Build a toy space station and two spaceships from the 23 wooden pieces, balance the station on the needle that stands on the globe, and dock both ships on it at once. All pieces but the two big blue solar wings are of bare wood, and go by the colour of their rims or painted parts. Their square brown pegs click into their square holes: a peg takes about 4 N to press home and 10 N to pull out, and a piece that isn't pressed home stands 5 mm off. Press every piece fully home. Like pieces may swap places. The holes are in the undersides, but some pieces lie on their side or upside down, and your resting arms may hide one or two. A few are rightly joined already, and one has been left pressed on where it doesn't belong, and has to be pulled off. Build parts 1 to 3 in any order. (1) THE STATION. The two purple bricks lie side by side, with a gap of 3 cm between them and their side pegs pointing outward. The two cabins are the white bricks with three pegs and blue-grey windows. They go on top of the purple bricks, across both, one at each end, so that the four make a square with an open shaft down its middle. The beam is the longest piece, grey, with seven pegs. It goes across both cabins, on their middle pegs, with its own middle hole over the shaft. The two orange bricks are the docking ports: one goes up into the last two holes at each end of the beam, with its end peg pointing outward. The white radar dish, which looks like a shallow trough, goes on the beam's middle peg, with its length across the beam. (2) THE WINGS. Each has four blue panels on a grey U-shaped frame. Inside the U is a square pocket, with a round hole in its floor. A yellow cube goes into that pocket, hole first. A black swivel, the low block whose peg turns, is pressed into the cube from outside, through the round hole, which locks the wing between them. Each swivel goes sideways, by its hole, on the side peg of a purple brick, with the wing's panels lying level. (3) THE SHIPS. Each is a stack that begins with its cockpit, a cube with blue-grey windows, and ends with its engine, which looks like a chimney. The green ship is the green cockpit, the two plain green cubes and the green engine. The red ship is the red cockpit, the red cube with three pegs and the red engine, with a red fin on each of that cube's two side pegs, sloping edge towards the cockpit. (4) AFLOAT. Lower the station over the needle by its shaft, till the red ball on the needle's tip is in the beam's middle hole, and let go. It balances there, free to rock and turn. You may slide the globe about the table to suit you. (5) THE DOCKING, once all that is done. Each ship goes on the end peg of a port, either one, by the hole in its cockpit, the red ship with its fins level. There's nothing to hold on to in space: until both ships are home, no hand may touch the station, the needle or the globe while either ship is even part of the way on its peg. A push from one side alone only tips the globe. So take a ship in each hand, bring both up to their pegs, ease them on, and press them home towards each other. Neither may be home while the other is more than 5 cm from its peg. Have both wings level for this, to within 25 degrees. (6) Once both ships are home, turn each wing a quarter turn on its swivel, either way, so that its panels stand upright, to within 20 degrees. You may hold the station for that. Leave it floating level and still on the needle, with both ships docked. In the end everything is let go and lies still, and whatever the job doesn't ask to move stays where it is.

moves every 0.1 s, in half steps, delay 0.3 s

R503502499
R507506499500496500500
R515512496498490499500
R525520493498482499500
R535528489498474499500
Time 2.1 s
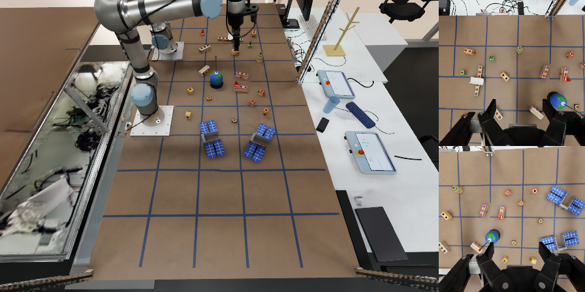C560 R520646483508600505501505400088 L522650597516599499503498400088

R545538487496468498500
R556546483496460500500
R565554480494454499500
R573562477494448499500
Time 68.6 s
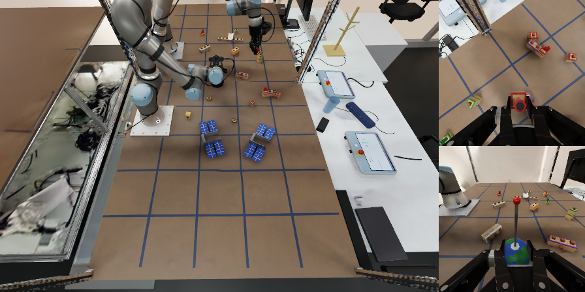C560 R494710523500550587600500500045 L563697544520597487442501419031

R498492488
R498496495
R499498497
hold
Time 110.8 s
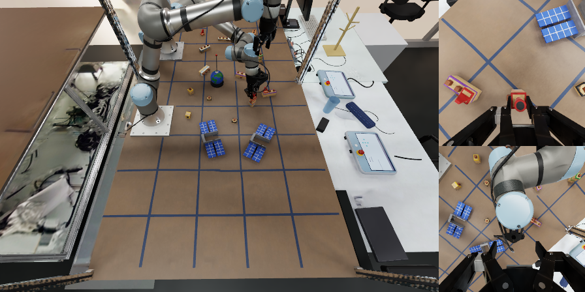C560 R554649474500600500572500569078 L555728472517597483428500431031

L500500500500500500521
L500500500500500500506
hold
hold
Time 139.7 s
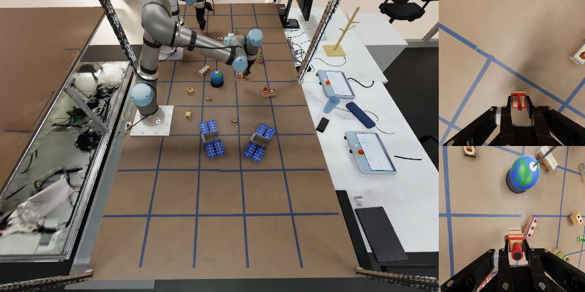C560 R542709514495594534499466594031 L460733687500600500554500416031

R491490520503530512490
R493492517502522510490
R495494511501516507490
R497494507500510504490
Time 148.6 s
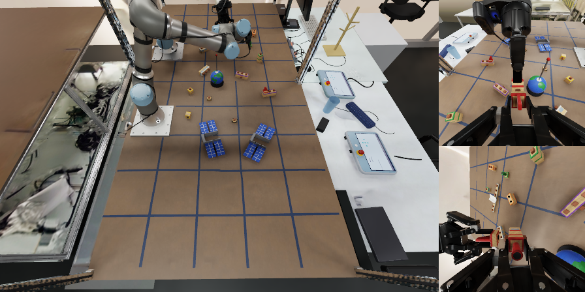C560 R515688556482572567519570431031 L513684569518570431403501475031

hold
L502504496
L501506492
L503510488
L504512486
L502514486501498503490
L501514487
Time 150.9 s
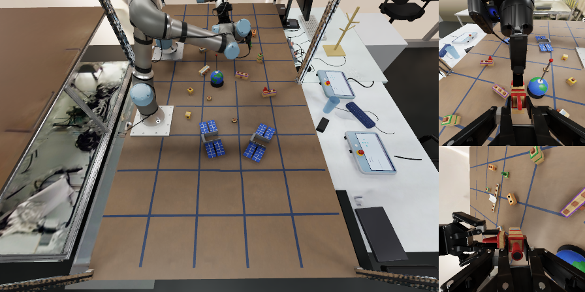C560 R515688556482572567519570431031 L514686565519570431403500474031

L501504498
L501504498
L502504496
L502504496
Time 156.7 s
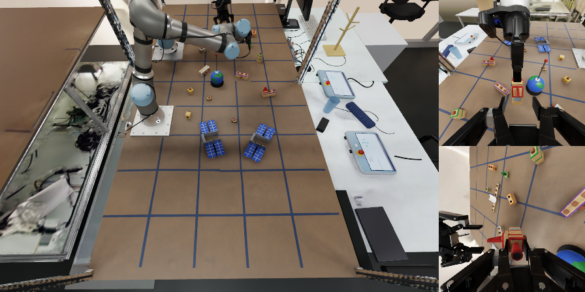C560 R515688556482572567519570431031 L512679572519570431403500474056

L509432595572502525500
L504406611580502526500
L497384621584502523500
L492368623583500519500
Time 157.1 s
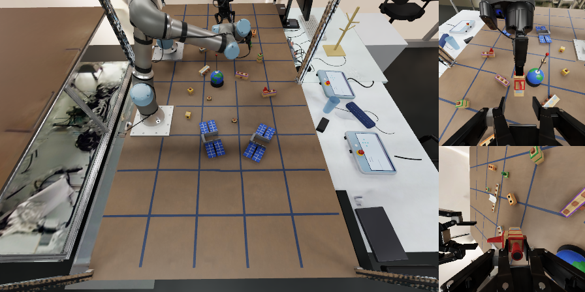C560 R515688556482572567519570431031 L513677578513581443403498475056

L488362617579500515500
L488370602568500510500
L490396578551500507500
L493428551535500504500
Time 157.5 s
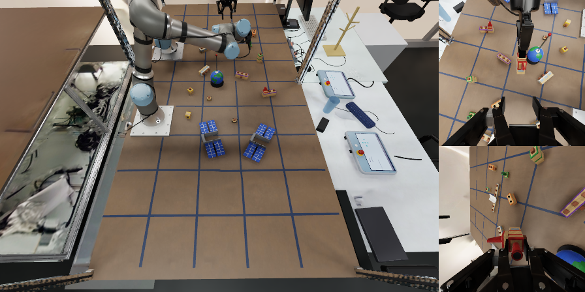C560 R515688556482572567519570431031 L513665592504596473403497475056

L495456531521500502500
L497478516510500502500
L499488506
L501494503
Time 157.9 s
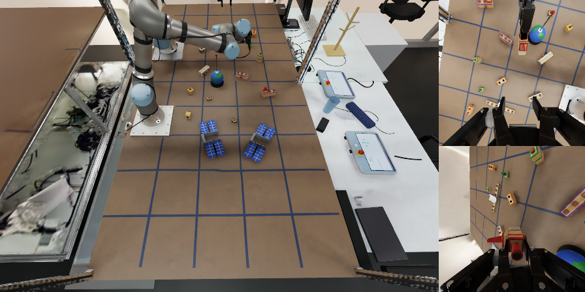C560 R515688556482572567519570431031 L512652602501600496403500474056

hold
hold
hold
hold
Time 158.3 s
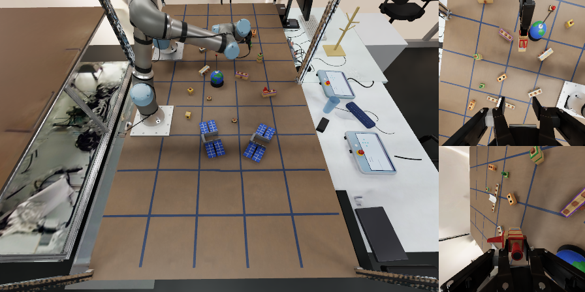C560 R515688556482572567519570431031 L511650603500600500403500474056

R499508502496500500490
R494530508486496498490
R488560519472490494490
R483592530456484492490
R481620538443478486490
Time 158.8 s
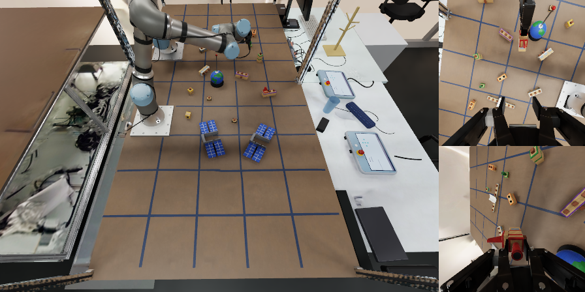C560 R515689556482572567519569431031 L512649603500600500403500474056

R482636542430474480490
R483642545424470474490
R488636547422470468490
R493622547424470465490
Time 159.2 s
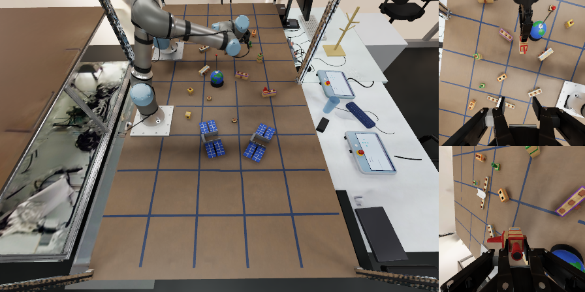C560 R513698559481582554526557422031 L512649603500600500403500474056

R497602547431474463490
R499578541443478466490
R501554533457484473490
R501534522473488482490
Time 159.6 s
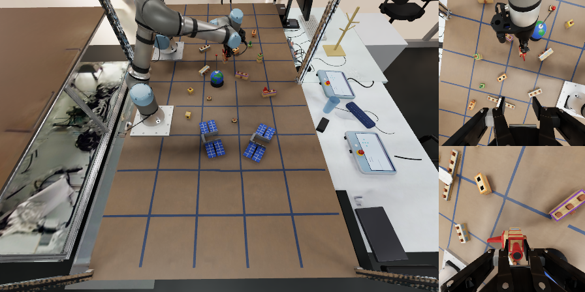C560 R511715564487597522541526413031 L512649603500600500403500474056

R501520513485494489490
R501512507492496494490
R500508504
R501504503
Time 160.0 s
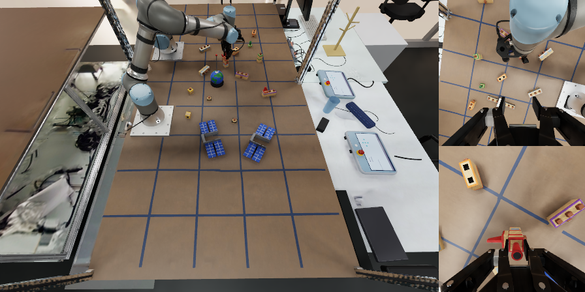C560 R511722568497600502549503413031 L512649603500600500403500474056

R501504503
hold
hold
hold
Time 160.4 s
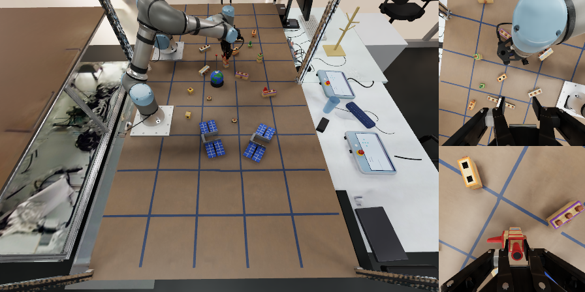C560 R511723569499600500551500414031 L512649603500600500403500474056

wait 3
R500502500
R500506500
R500508500
R499510497
R499510497
R499510497
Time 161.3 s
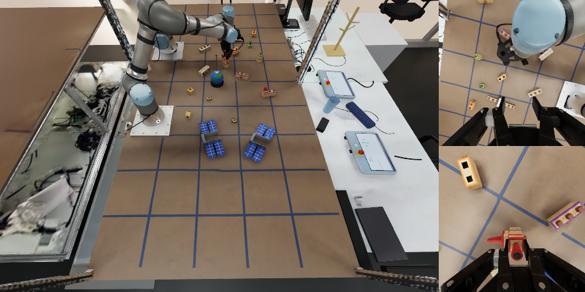C560 R511723569500600499551500414031 L512649603500600500403500474056

R499510497
R499510497
R499510497
R498510499
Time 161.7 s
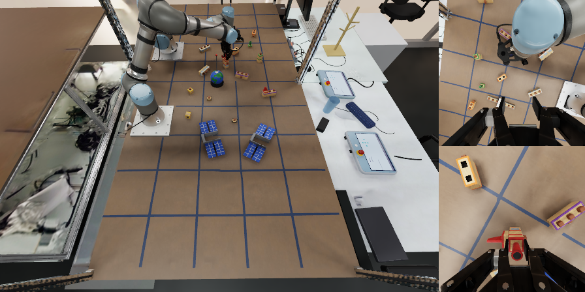C560 R511724569500600500551500414031 L512649603500600500403500474056

R500510500
R500510500
R500510500
R498508499
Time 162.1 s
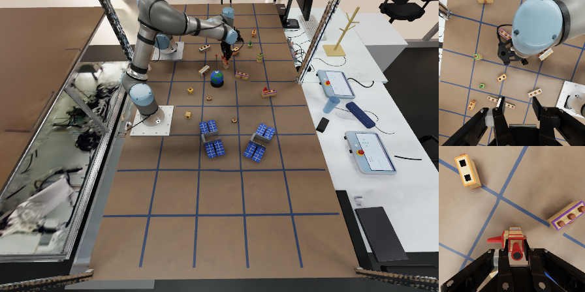C560 R511725569500600500551500414031 L512649603500600500403500474056

R499508497
R499508497
R499508497
R498508499
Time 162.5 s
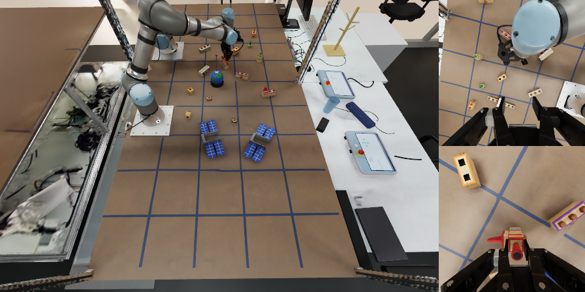C560 R511726569500600500551500414031 L512649603500600500403500474056

R500506500
R500504500
hold
hold
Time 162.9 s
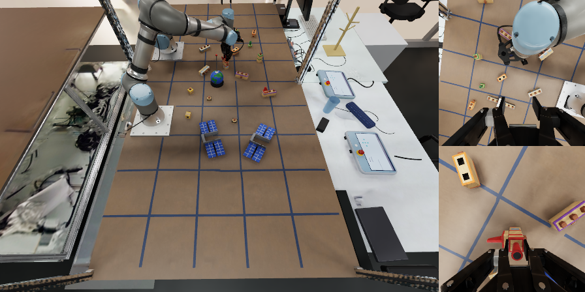C560 R511727569500600500551500414031 L512649603500600500403500474056

hold
hold
R500500500500500500524
R500500500500500500524
R500500500500500500524
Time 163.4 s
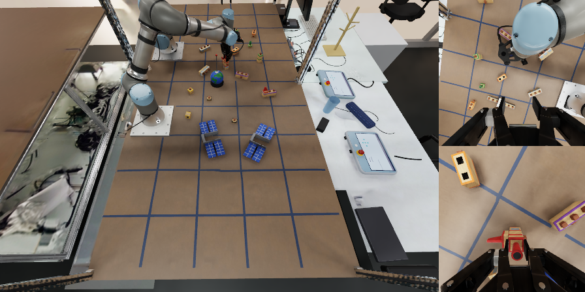C560 R511727569499600499551500414031 L512649603500600500403500474056

R500500500500500500524
R500500500500500500524
R500500500500500500509
hold
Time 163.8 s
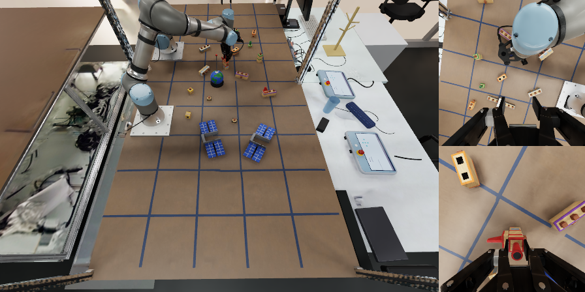C560 R511727569499600499551500414039 L512649603500600500403500474056

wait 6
R500462500
R501424498
R501388498
R500360500
R500386500
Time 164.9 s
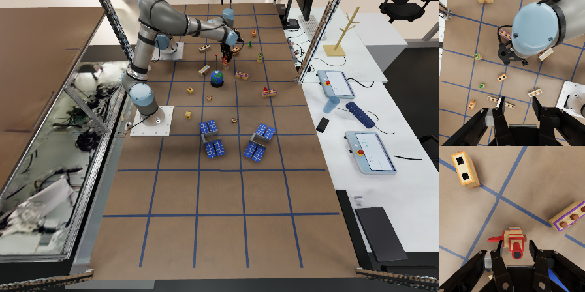C560 R511727569499600499551500414055 L512649603500600500403500474056

R500418500
R498450499
R498472499
R498486499
